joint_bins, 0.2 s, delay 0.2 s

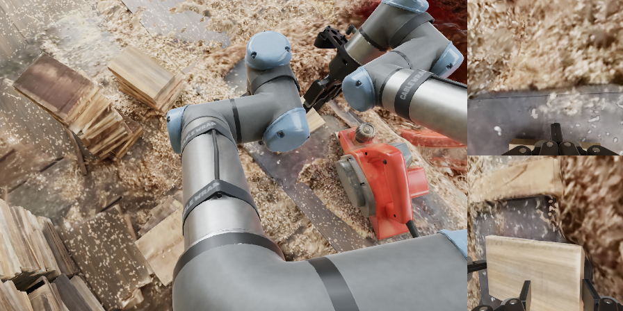R joints -63 -130 -84 -56 125 -3, 610 59 27, -27 51 -82, 39 -72 -57, 53. L joints -84 -111 -109 -55 88 -113, 540 184 18, -8 -3 -100, 87 48 -9, 0. Camera 194 281 811, 37 -3 -93, -9 -100 0

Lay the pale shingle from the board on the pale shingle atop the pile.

128 130 129 124 128 128 151 128 131 130 123 128 128 0
